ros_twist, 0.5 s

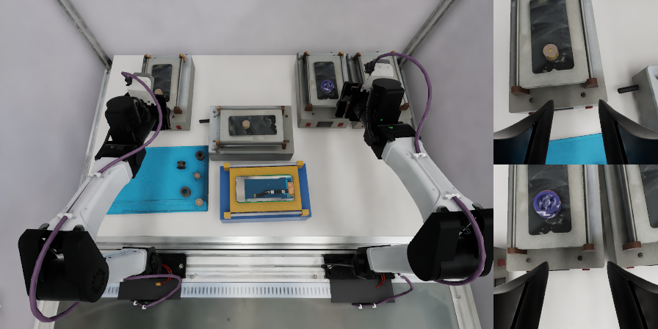R 456 -284 168, 85 -2 -53, -5 -100 -3, 64. L 434 285 171, 90 -9 -42, -10 -100 -1, 47. Camera 20 24 844, 34 0 -94, 0 -100 0

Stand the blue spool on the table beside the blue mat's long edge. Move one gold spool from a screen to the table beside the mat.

right_twist: {linear: {x: 0.093, y: 0.036, z: 0.012}, angular: {x: -0.02, y: 0.22, z: 0.11}}
right_gripper: {position: 0.065}
left_twist: {linear: {x: 0.079, y: 0.023, z: 0.010}, angular: {x: 0.01, y: 0.37, z: 0.10}}
left_gripper: {position: 0.048}
